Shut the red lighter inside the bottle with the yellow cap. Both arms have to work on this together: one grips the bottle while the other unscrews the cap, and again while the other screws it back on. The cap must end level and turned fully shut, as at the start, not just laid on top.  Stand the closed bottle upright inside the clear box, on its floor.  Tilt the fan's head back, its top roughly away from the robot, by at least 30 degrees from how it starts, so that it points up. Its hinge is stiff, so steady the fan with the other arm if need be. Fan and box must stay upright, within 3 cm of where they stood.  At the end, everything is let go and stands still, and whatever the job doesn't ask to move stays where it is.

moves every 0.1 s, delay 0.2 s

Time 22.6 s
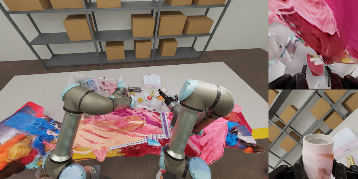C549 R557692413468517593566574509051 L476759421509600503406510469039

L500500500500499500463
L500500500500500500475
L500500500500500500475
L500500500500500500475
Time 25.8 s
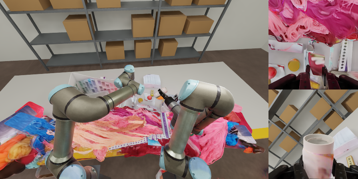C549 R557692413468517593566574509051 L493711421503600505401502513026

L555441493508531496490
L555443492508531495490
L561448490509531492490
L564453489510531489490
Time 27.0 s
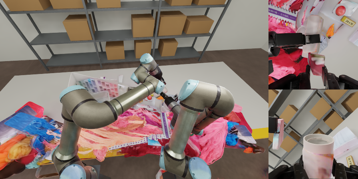C549 R557692413468517593566574509051 L560667412555583514470504595026

L532521500502505496490
L526526501
L514518501
L506507501
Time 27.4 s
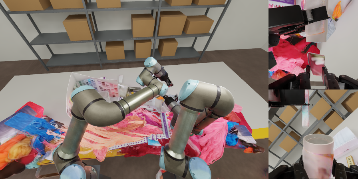C549 R557692413468517593566574509051 L577670411566575509486500599026

hold
hold
hold
hold
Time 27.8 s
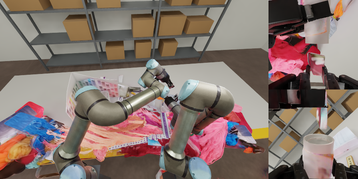C549 R557692413468517593566574509051 L579674411566575509486500599026

L495501500
L491502500
L488505499
L489505499
L489507499
L489506499
L489506499
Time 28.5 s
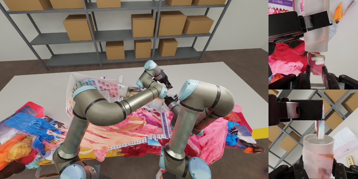C549 R557692413468517593566574509051 L575676411566575509486500599025

L490506499
L492505499
L493504499
L495501499
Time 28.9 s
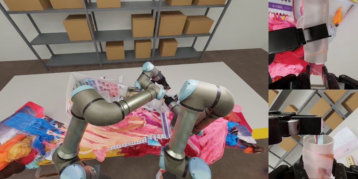C549 R557692413468517593566574509051 L572679411566575509486500599025

L497499499
L499498499
hold
hold
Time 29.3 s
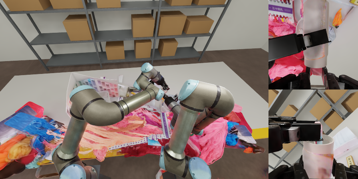C549 R557692413468517593566574509051 L570680410566575509486500599025

hold
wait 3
L500499500500500500529
L500499500500500500529
L500499500500500500529
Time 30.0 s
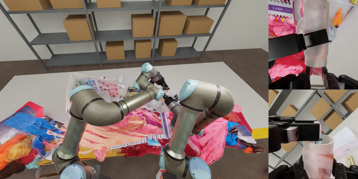C549 R557692413468517593566574509051 L570680410566575509486500599025

L500499500500500500522
L491487499500500500509
L483476499
L471471502498495502522
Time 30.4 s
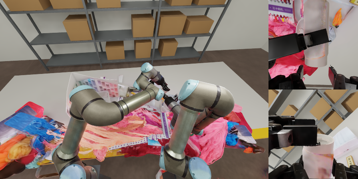C549 R557692413468517593566574509051 L570679410566575509486500599055

L466477506496491504522
L461490513494482508522
L460501518492477510510
L455511524490470514500
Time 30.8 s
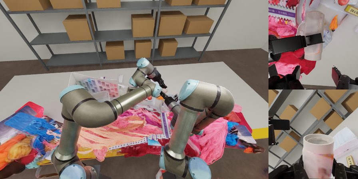C549 R557692413468517593566574509051 L560670411563577512479502598072

L449512527489466515500
L442513531487461517500
L438514533486457518500
L441522532485452516500
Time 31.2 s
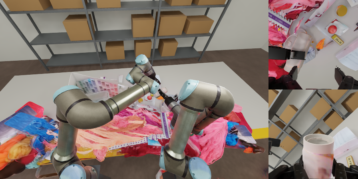C549 R557692413468517593566574509051 L542674419542588521443508582077

L447530528486448515500
L462541520487445510500
L473545515489443506500
L487553508492442502500
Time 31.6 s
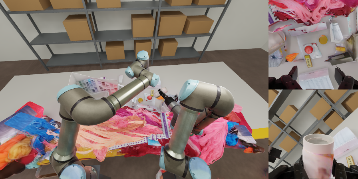C549 R557692413468517593566574509051 L523680428514597520408505540077

L493555506494442501500
L498558503495443499500
L499558502495442498500
L498557502496443497500
